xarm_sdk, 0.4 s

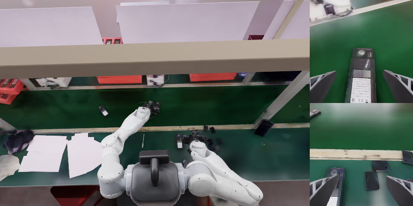R 346 -253 105, 70 1 -71, 2 -100 0, 71. L 641 10 47, 67 -34 -66, -46 -89 0, 71. Camera -172 -14 1354, 55 1 -84, -2 -100 -2
right.set_servo_cartesian([346.3, -252.9, 105.2, -179.7, -44.4, 0.7])
right.set_gripper_position(761)
left.set_servo_cartesian([640.8, 10.0, 47.2, -179.6, -48.6, -27.5])
left.set_gripper_position(760)

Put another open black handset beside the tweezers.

right.set_servo_cartesian([346.4, -253.0, 105.2, -179.6, -44.4, 0.7])
right.set_gripper_position(764)
left.set_servo_cartesian([647.8, 4.4, 35.0, -179.7, -48.7, -28.4])
left.set_gripper_position(770)
